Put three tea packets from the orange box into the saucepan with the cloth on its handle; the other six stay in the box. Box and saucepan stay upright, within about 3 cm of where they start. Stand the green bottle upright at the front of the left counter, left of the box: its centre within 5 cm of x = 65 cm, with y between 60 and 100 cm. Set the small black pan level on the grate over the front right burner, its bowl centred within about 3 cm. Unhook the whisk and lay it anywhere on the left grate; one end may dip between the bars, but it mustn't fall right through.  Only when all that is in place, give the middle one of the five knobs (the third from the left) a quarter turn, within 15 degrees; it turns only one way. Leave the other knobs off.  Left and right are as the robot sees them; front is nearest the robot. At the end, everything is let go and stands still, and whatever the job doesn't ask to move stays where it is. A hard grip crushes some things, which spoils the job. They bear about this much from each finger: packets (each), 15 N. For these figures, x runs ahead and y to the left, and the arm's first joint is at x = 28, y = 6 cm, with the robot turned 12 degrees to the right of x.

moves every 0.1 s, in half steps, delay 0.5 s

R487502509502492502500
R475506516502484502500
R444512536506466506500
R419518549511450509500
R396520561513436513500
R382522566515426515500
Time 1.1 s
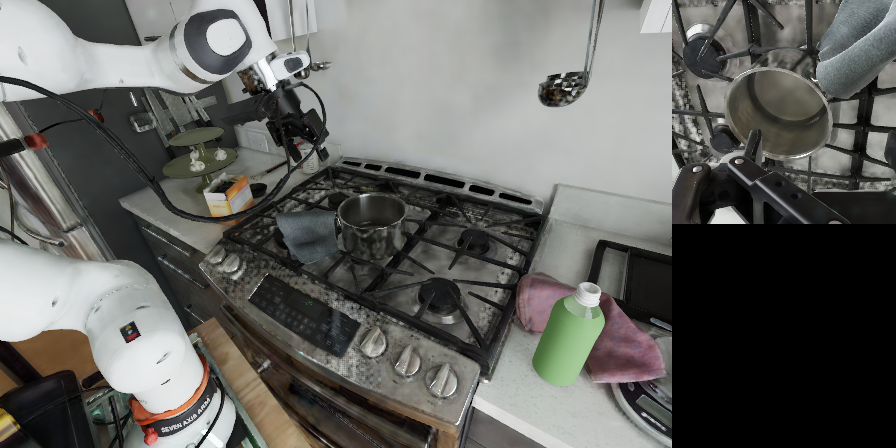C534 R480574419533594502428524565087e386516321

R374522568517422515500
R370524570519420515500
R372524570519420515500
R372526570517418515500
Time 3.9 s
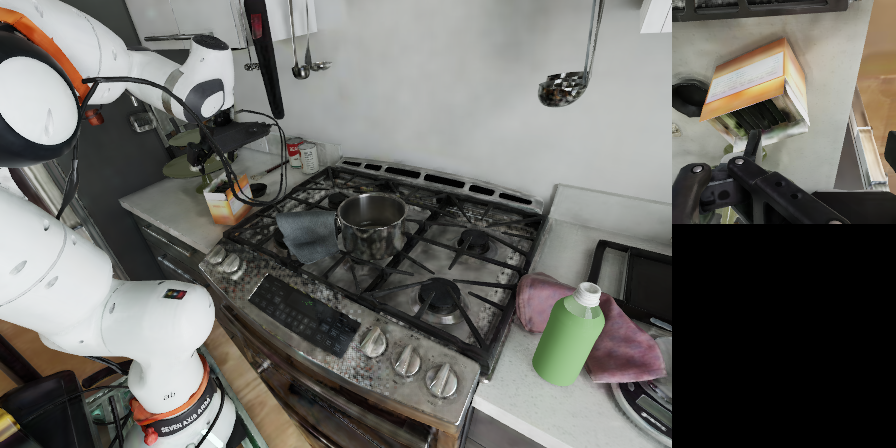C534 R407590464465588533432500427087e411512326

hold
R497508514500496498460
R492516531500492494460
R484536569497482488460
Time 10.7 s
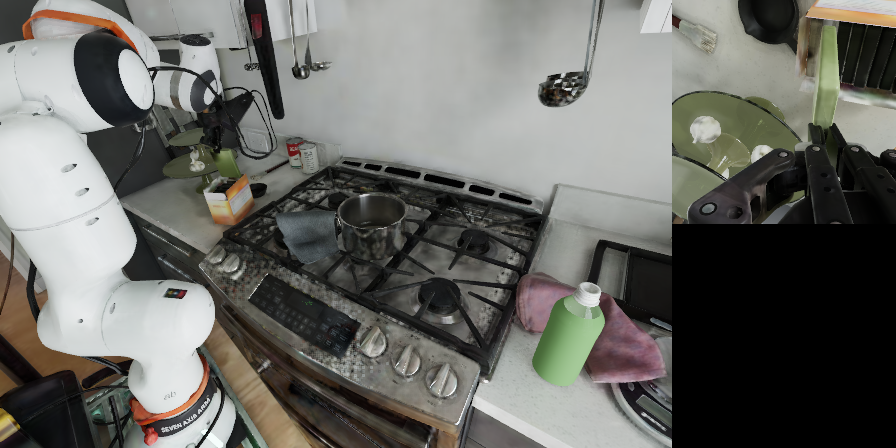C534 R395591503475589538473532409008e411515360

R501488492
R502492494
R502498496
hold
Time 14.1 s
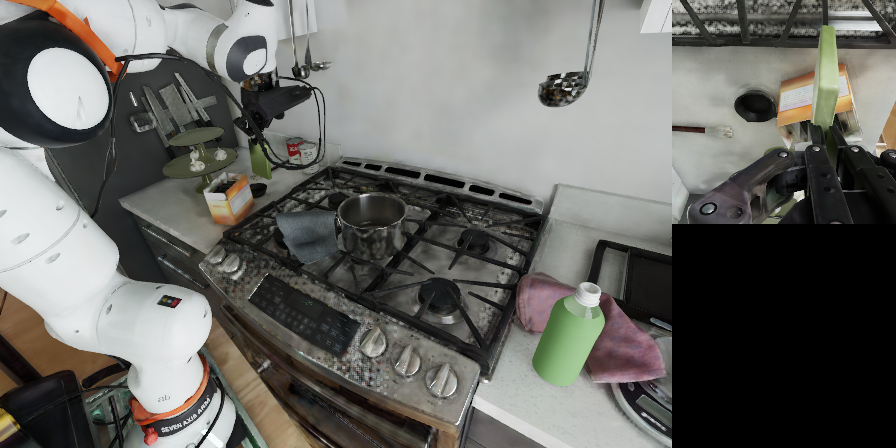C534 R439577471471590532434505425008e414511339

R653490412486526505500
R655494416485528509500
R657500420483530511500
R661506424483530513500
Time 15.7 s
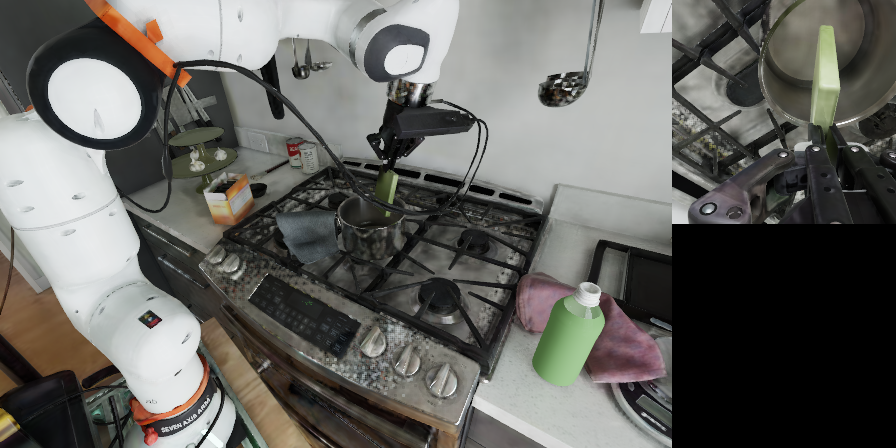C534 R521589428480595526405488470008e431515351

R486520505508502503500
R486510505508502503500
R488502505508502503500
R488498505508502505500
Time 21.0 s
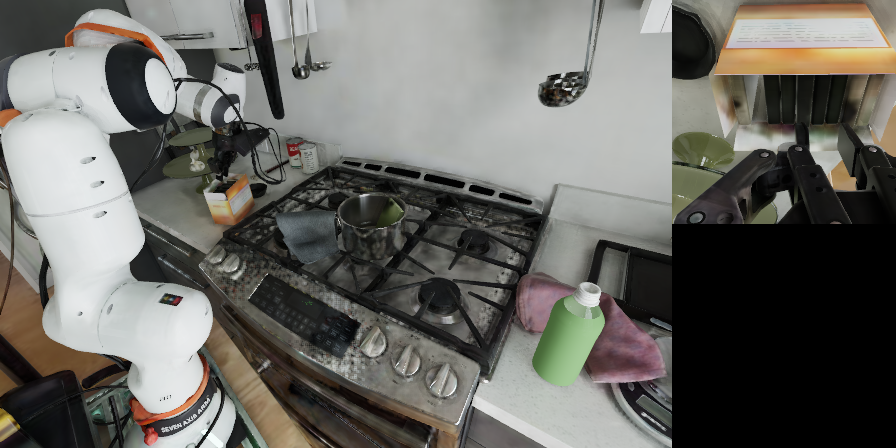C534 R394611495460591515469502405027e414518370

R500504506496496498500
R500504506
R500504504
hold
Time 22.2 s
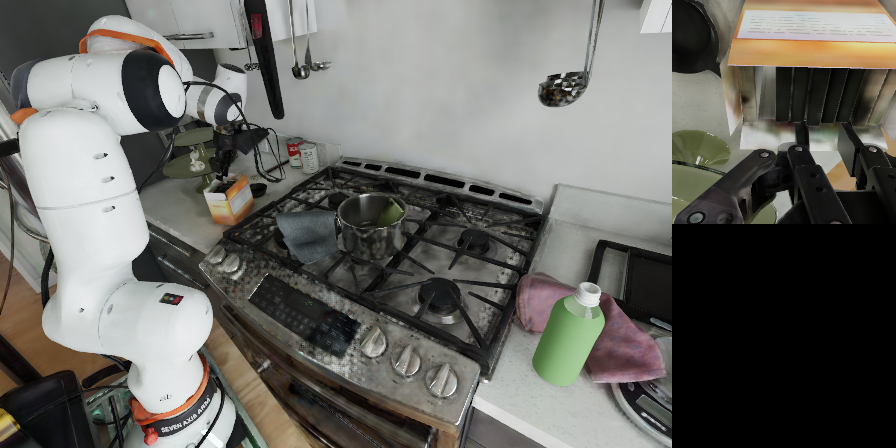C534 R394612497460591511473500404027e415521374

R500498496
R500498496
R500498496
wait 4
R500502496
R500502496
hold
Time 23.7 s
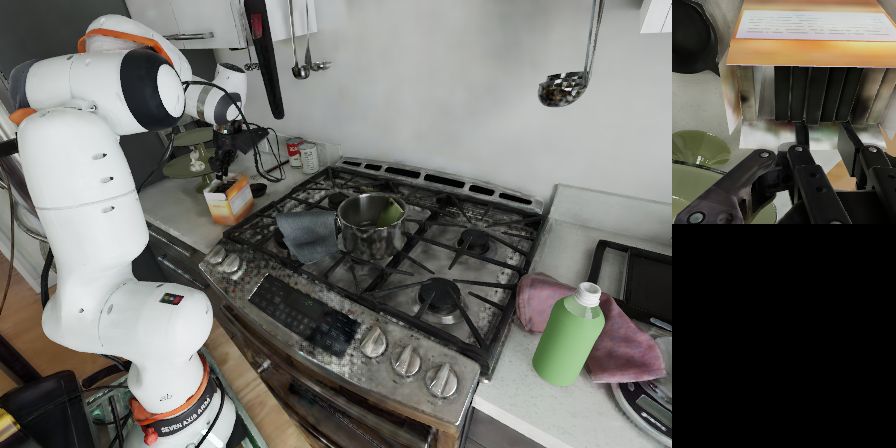C534 R394612497460591511472500404027e414520374

R500528502
R500538504
R501546508
R501544512
R499540516
R499532518
R497526520504496502500
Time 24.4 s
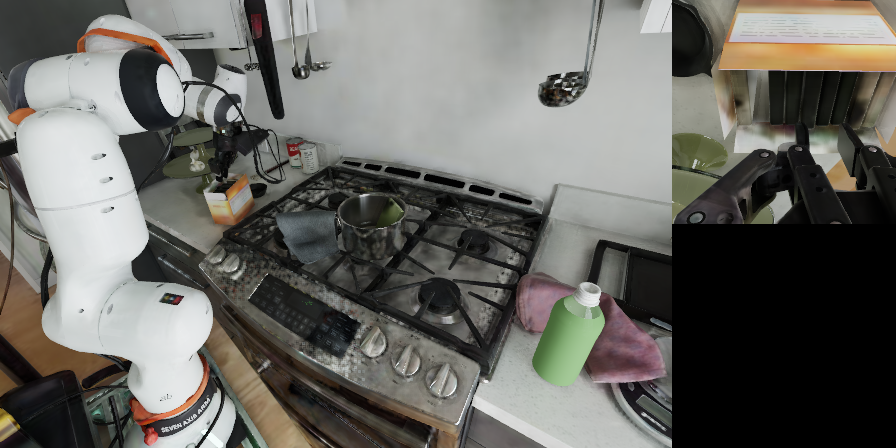C534 R394614495460591510472498404027e414520374

R497526520506496502500
R497528520506496502500
R497526520506496502500
R495524518506496502500
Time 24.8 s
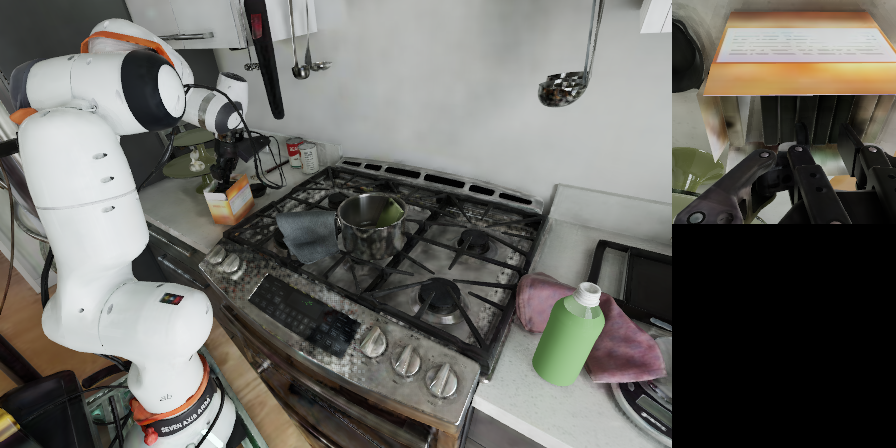C534 R394618495461592510471498404027e415521374

R495518518506496502500
R495516518506496504500
R495514518504498504500
R495514518504498504500
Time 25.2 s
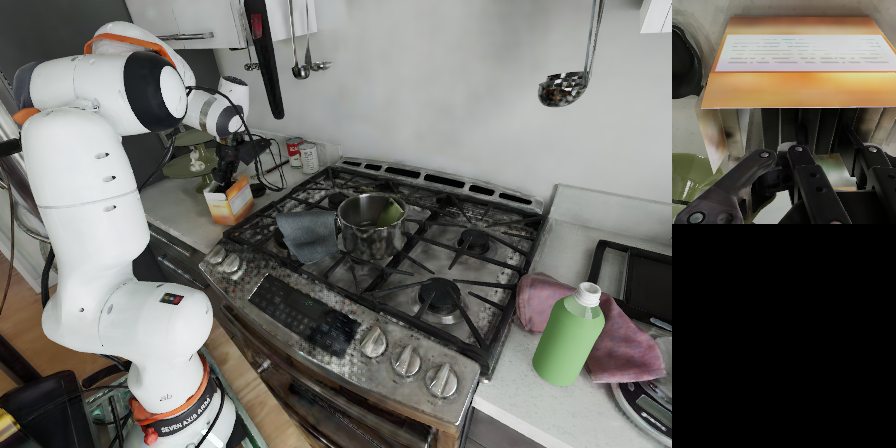C534 R394620495461592510471498404027e415521375

R495514518504498504481
R497514518504498504481
R497512516504498504483
R497512512502498504491
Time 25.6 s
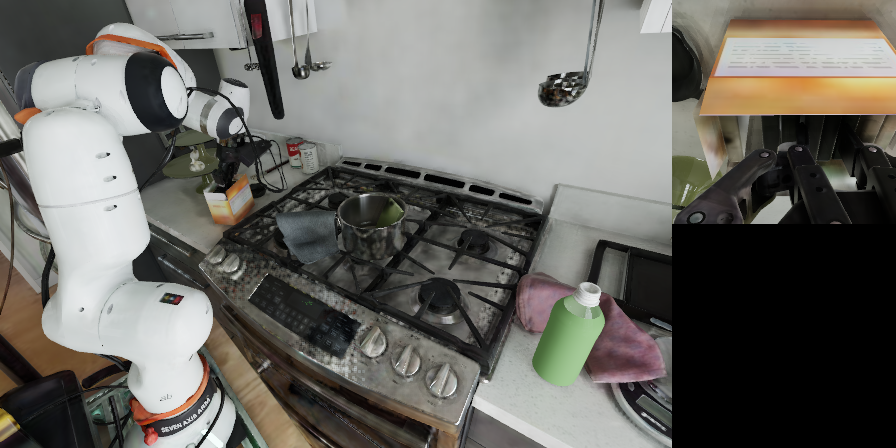C534 R394621495461592510471498404027e415521375

R499488510502498502491
R499464508504498502491
R498434506506500502490
R500404504508500499490
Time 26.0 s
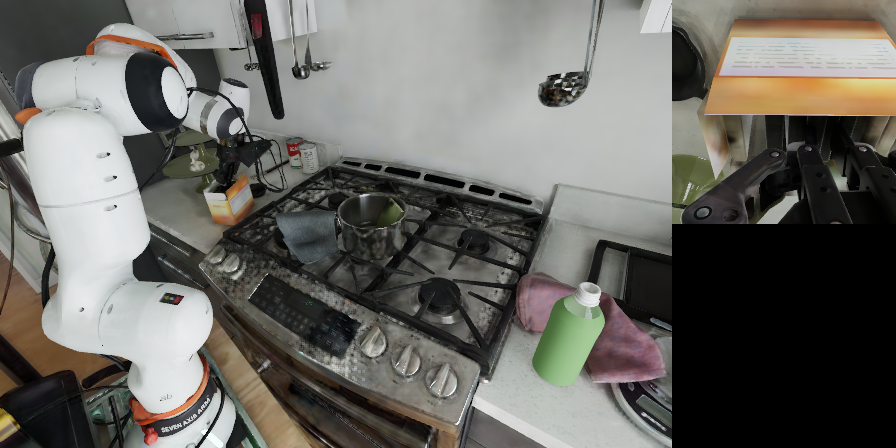C534 R395621495461592511472499404016e415521375

R500382496510500499490
R499370486510500499490
R498368476510500497490
R498370472510502497490
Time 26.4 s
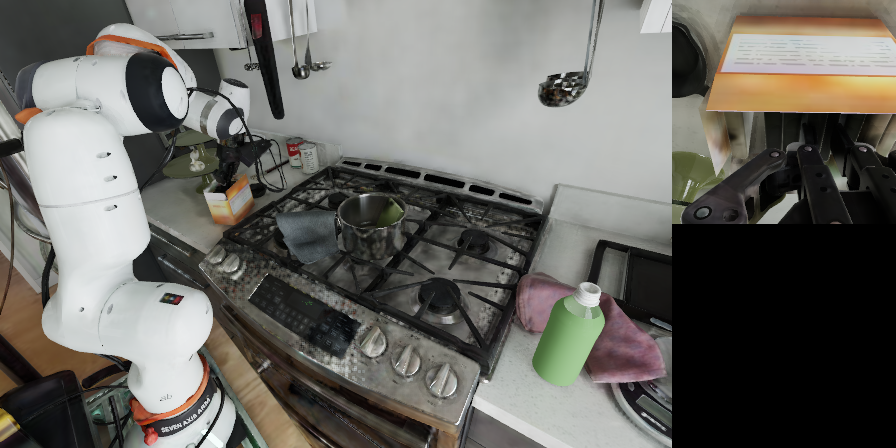C534 R394621496461591511472500404016e415521375

R498382470510502495490
R500394470508504496490
R502428472504504496490
R504458474
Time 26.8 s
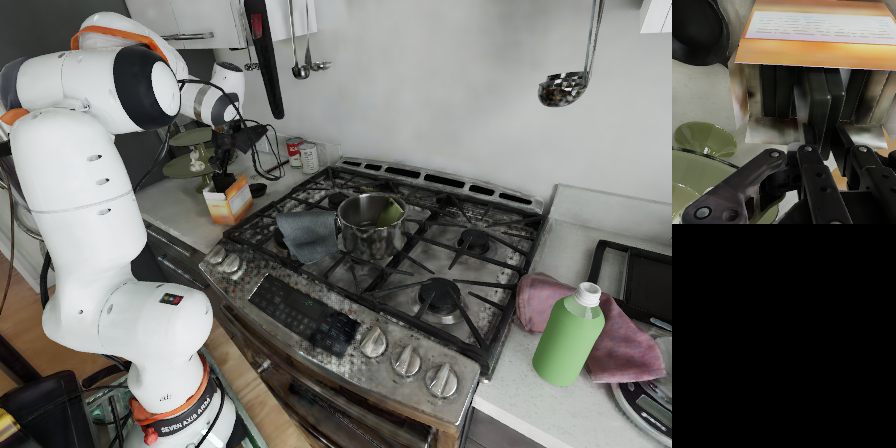C534 R394608498461591517473507404016e414519370

R507480478
R509492479496502498490
R509494479496502498490
R509492481
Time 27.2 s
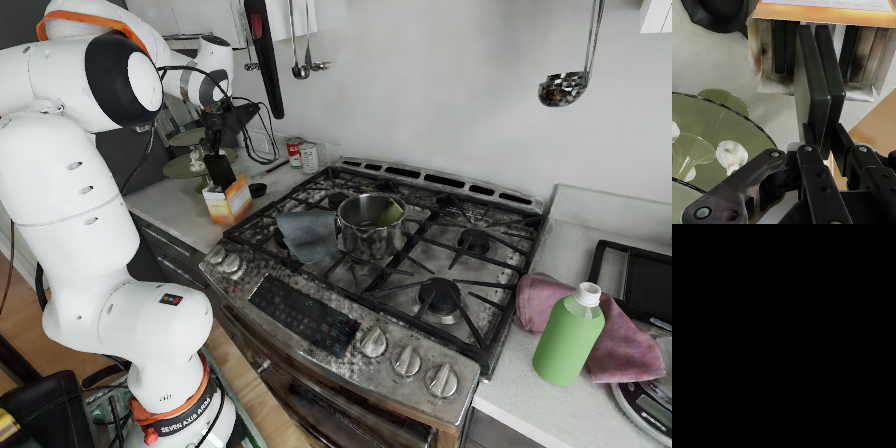C534 R393591496462589524474515405016e412516363

R507490484
R505490486
R501492492
R500496496
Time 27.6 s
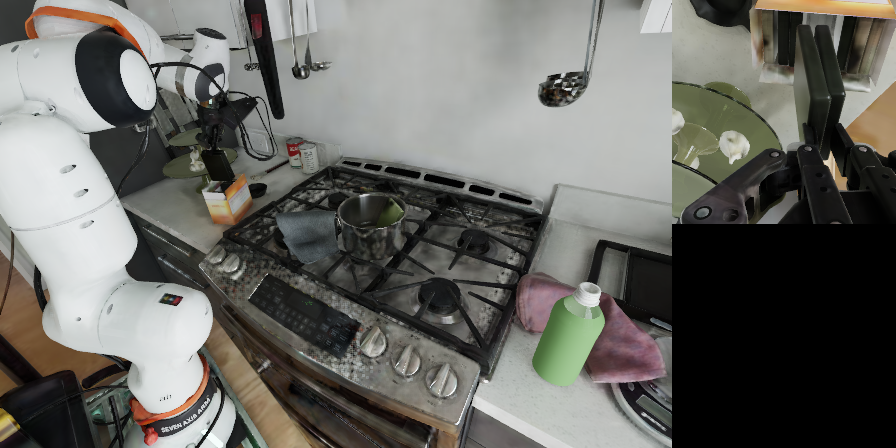C534 R393589496462589524474515405016e412515360

hold
hold
R500504502
R500502504
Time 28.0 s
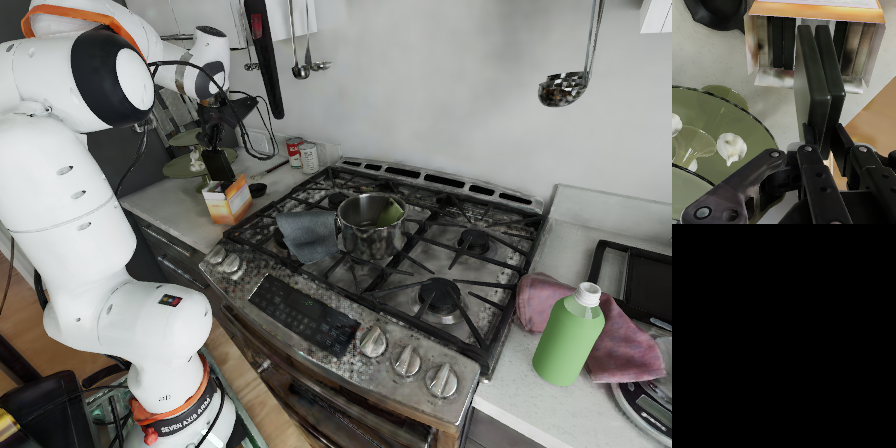C534 R394588494463590524473514405016e412515359

R500502504
R500500504
R500500504
R500500504
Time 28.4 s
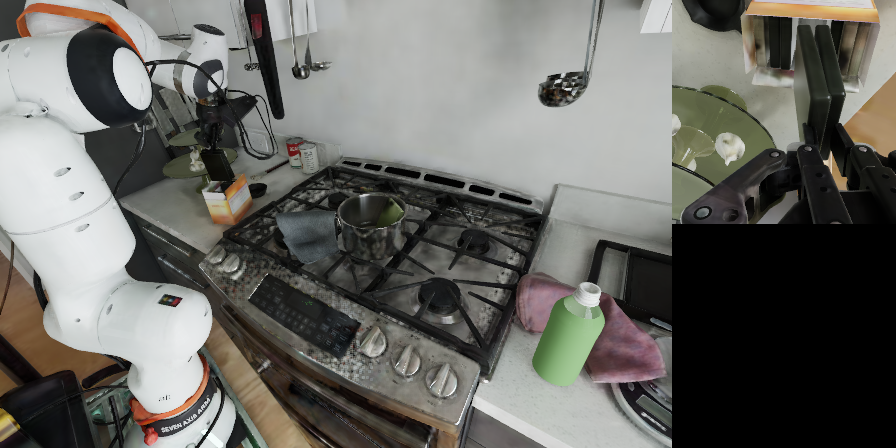C534 R393588493463590523473514405016e412514359

R500500504
R500500504
R500500504
R500500504
R500500504
R500500504
R500500504
R500500504500500500514
R500500504
R500500504
R500500504500500500495
R500500504500500500488
R500500504500500500490
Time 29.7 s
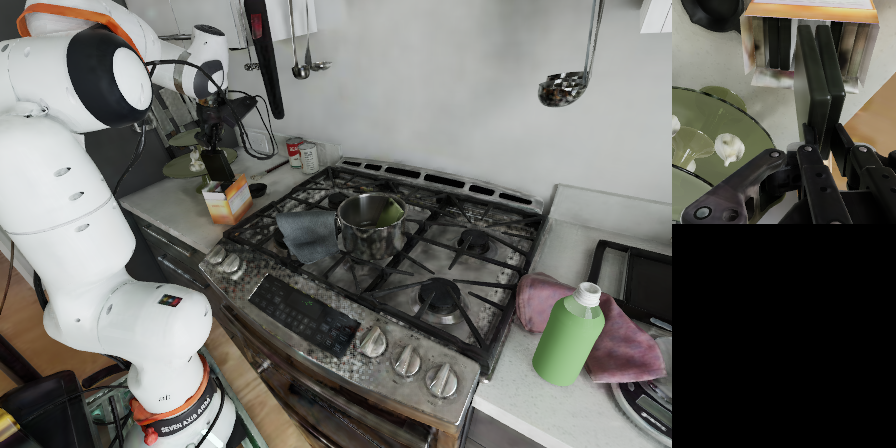C534 R393588493463590523473514405016e412514359

hold
hold
hold
hold
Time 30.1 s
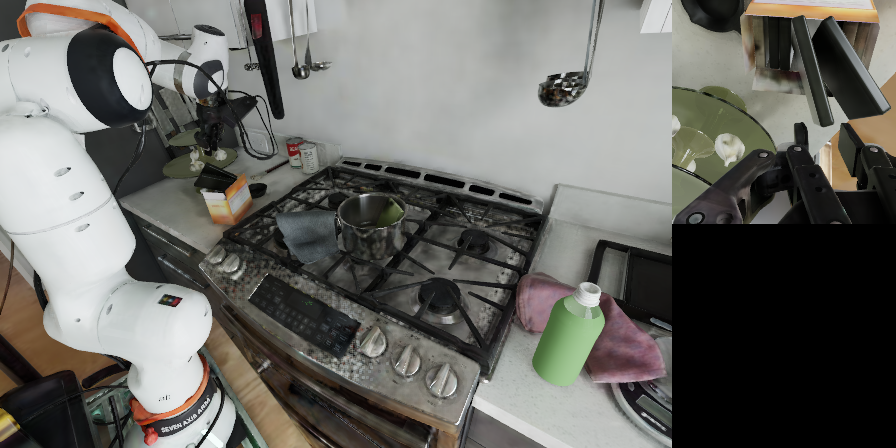C534 R393588493463590523473514405023e412514359

hold
hold
hold
hold
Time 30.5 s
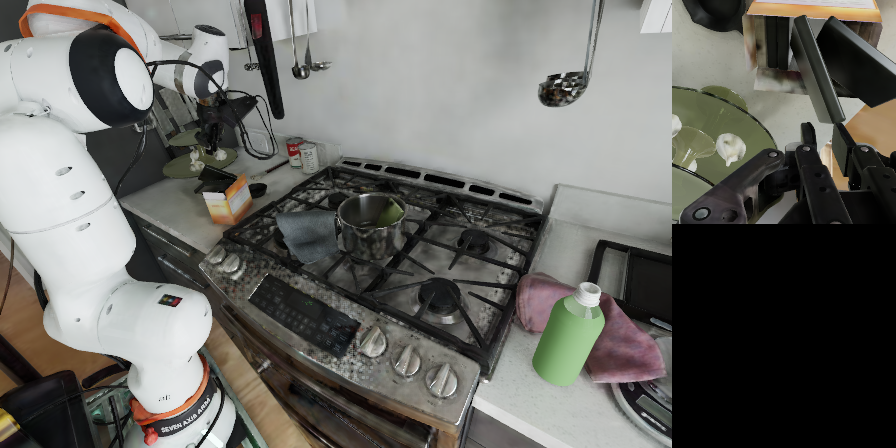C534 R394588494463590523473514405018e412515359

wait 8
R494504494504496494511
R489508491509492485511
R477518483520484473510
R464524472530478460500
R459528460531474456500
R463526452531474458500
R477520453526478466500
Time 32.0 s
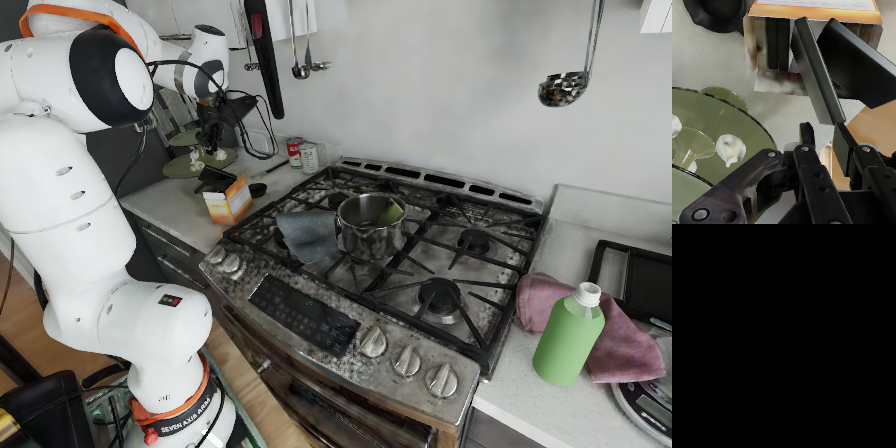C534 R394588494464590523474514405024e412514359

R491516458520484475500
R502510468513490483500
R506506476507494492500
R507502482506498496500
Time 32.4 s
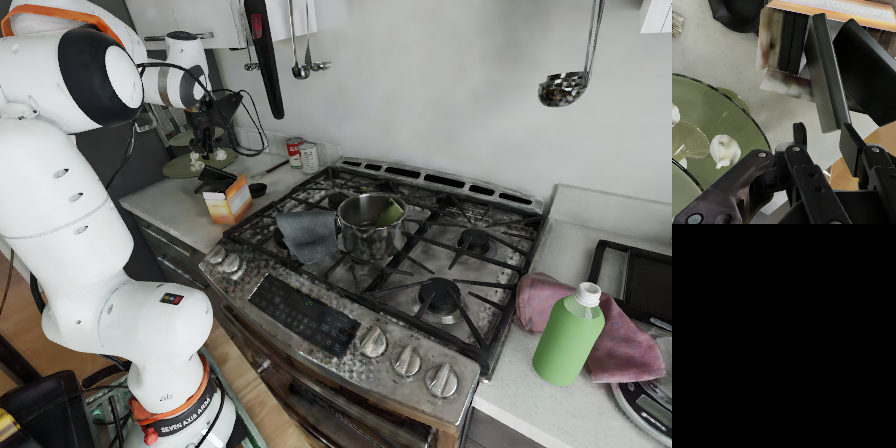C534 R389591494478592531487529405030e409514355

R505502486
R505502486
R505502486
R505502486
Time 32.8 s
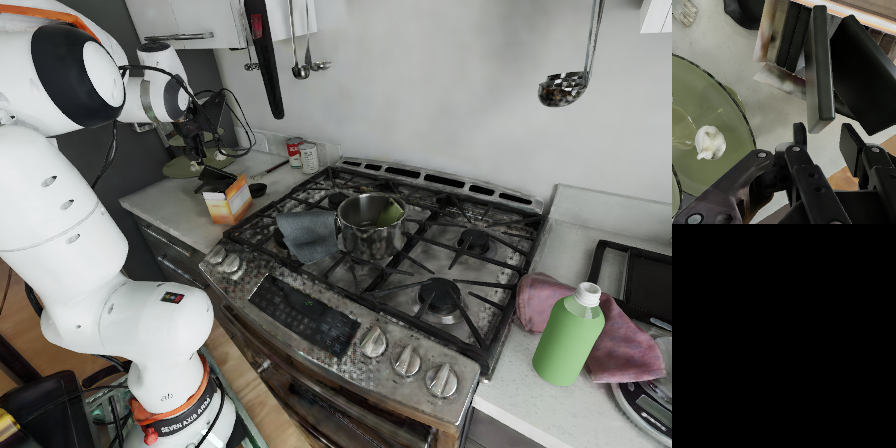C534 R386593490487592538498538407030e407512350

R503500490
R502500494
hold
hold
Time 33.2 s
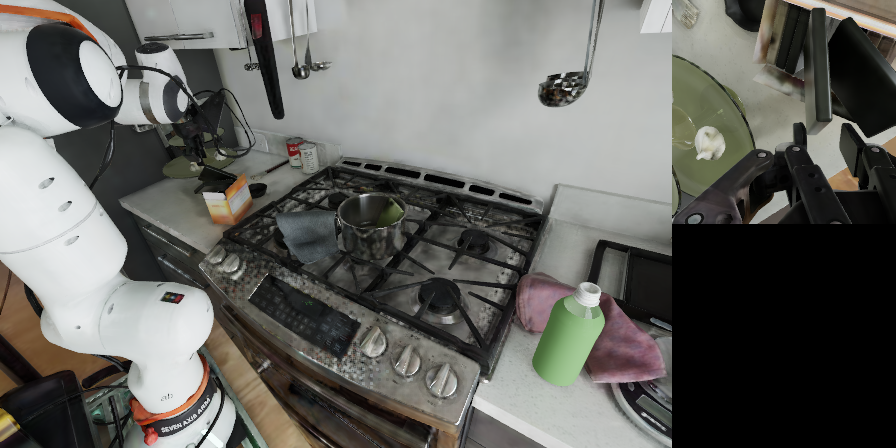C534 R386594490487591539499539408030e407512349

hold
R498500504
R498500504
R498500504
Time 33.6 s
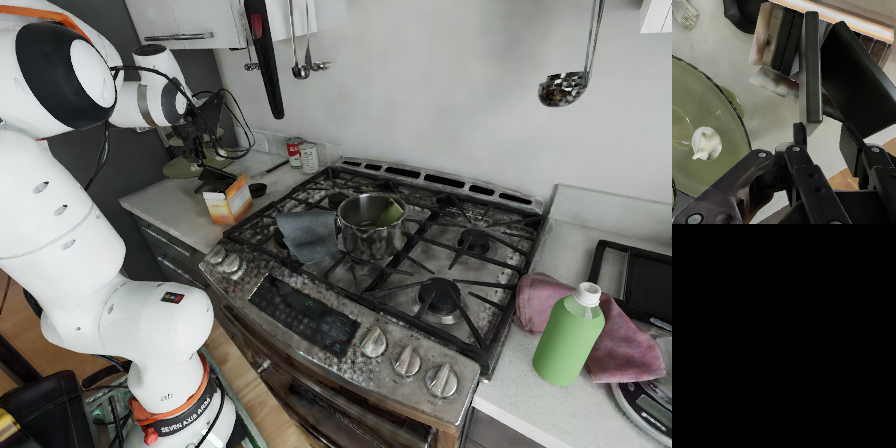C534 R387594488488591540500540408030e407512346

R498500504
R498500504
R498500504
R498500504
R498500504
R498500504
R498500504
R498500504
R498500504
R498500504
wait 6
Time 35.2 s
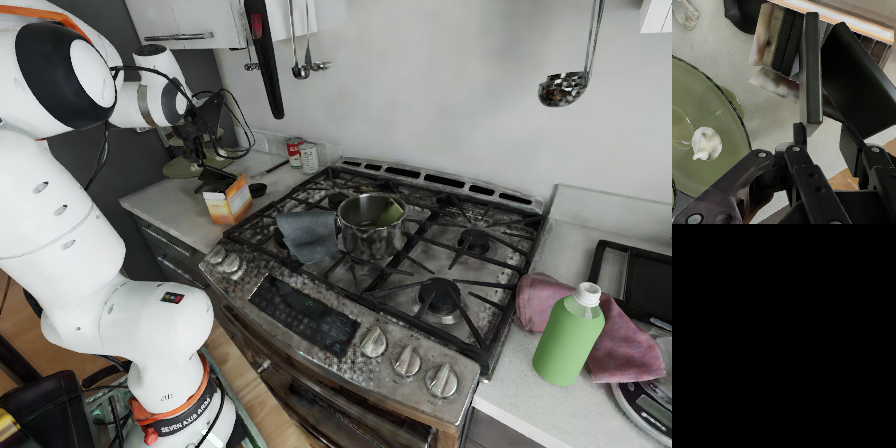C534 R387594488488591540500540408030e407512347

R498512504
R497526510
R495540516
R496552524498502498500
R498550524
R500544524
R501526518
R503512512
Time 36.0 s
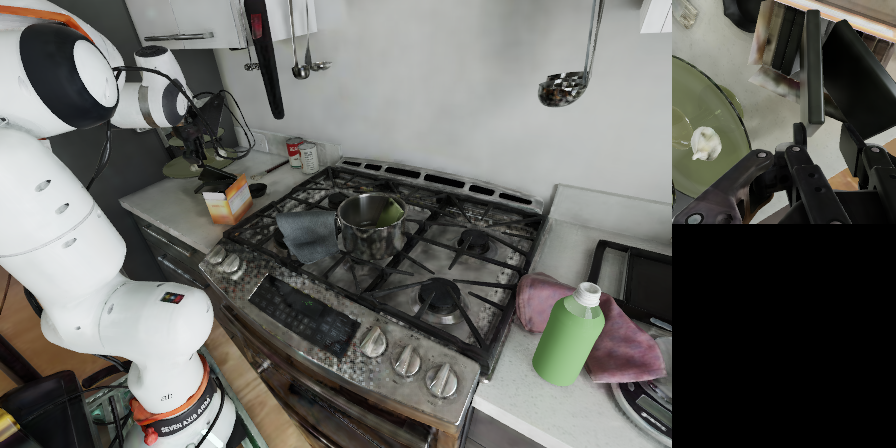C534 R386595489487591539500540408030e407512348

R504504508502502496478
R504500506502504496478
R504500504502504496480
R504502504502504496490
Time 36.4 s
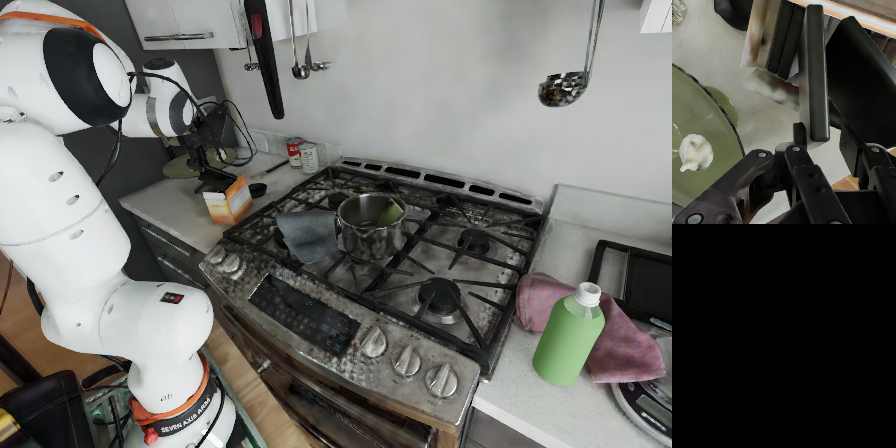C534 R385602492486591538500538408030e408513353

hold
hold
R500486500
R500466498
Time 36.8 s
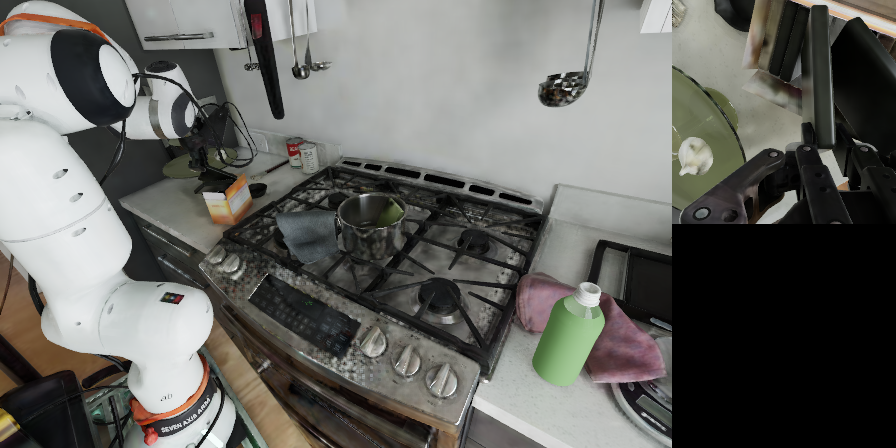C534 R385603493487591538500538408013e408513355

R508438496
R515416489
R527402482
R536398474
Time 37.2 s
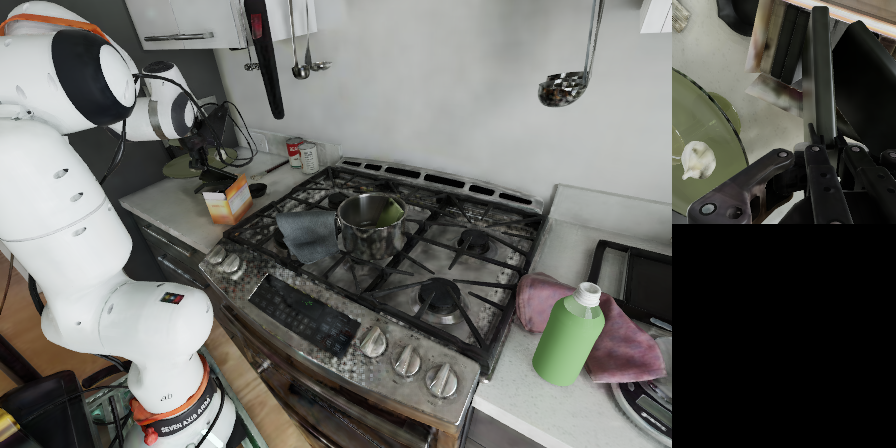C534 R386603493489591539499539408008e408513355

R532416472
R526436472496496502500
R512462475494494502500
R505482478494494504500
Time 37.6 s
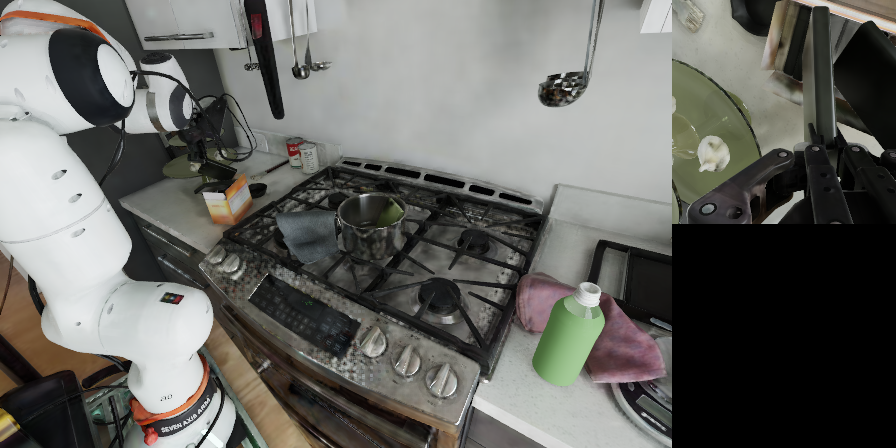C534 R386597495489591540498540409008e408513353

R499492482494494504500
R497494482496494504500
R495494482496494504500
R495494482496494504500
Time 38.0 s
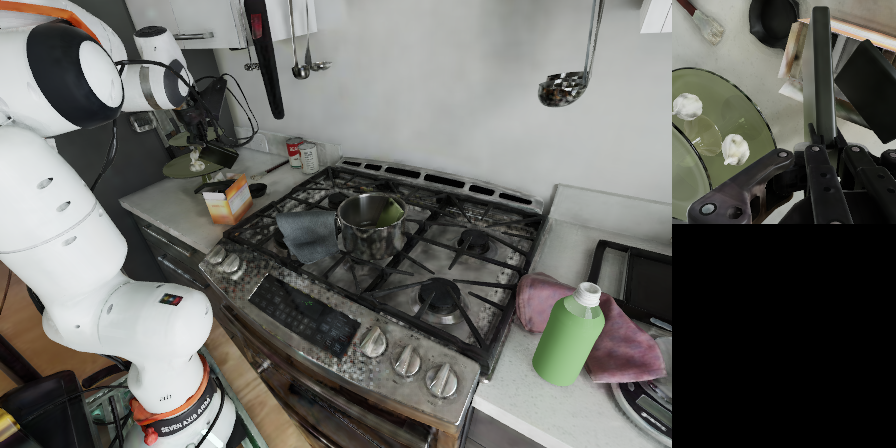C534 R392584494491591541497541409008e407512349

R497494484496494504500
R499492488
R497494492
R498496496
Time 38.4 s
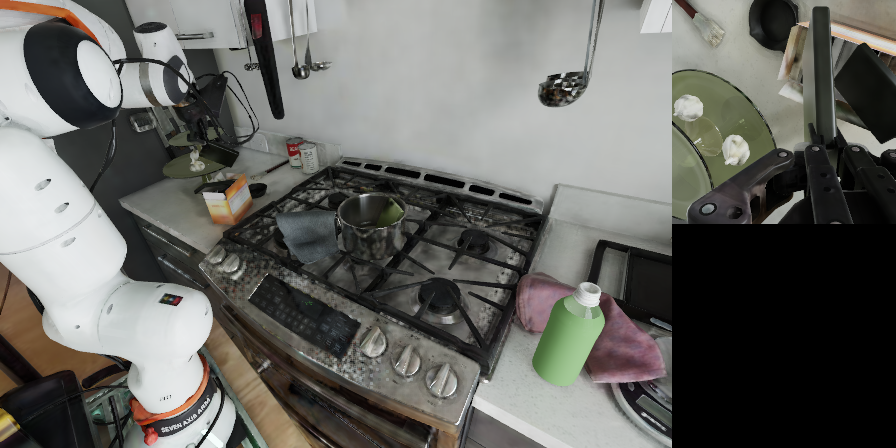C534 R392584493491591540497540409008e407512349

R496500500
R496502500
R498504502
R498504502
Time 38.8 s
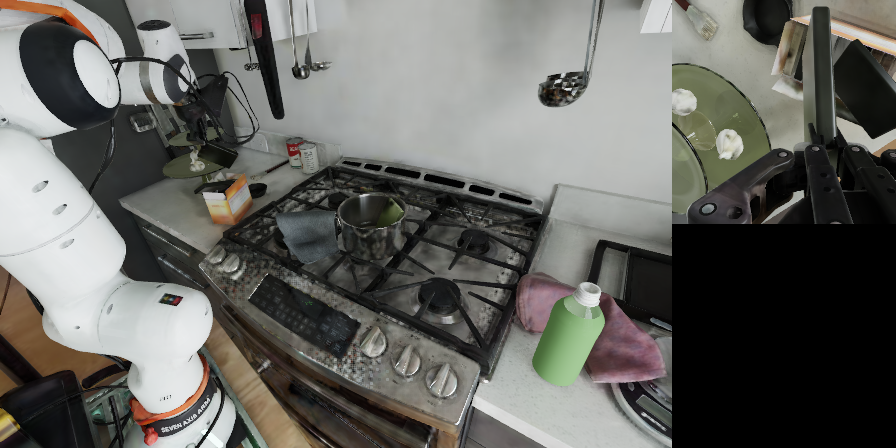C534 R392583492488592539499539408008e407512348

R500504502
R500504502
R500504502
R500504502
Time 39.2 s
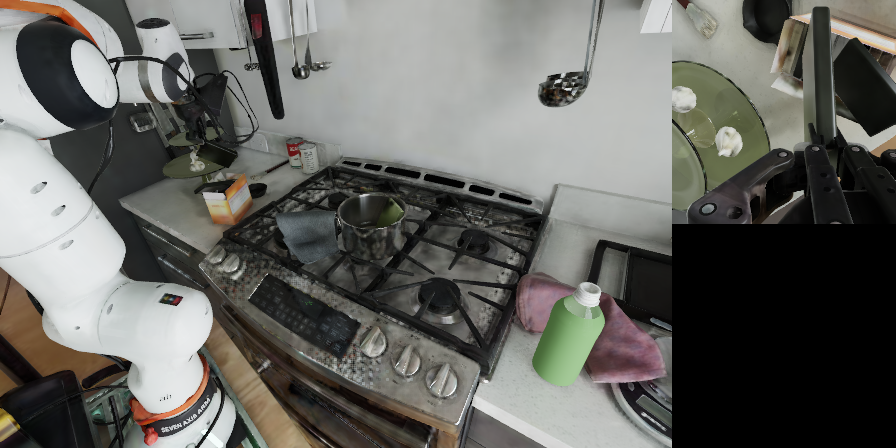C534 R392583491488592538499539408008e407512347

R500504502
hold
hold
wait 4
R516496493502504500500
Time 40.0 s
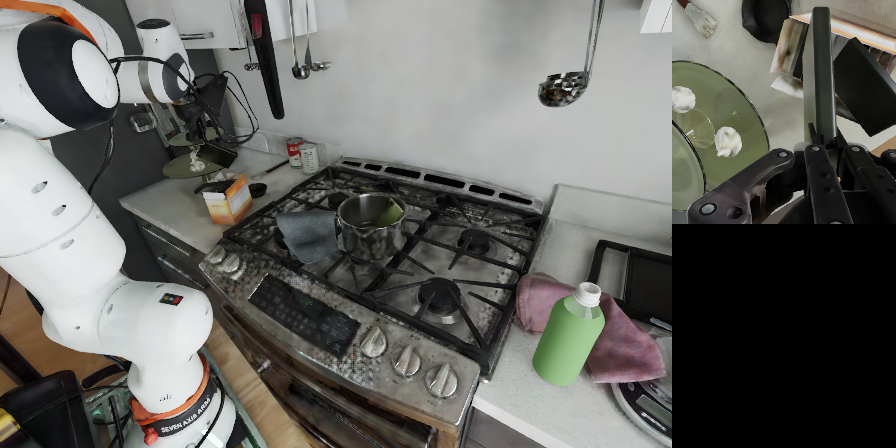C534 R392583491488592538499538408008e407512347

R531492484502510502500
R570486463503520508500
R601478443503528512500
R633470421503538514500
R652466404503542516500
R657468392503544516500
R655470384503544518500
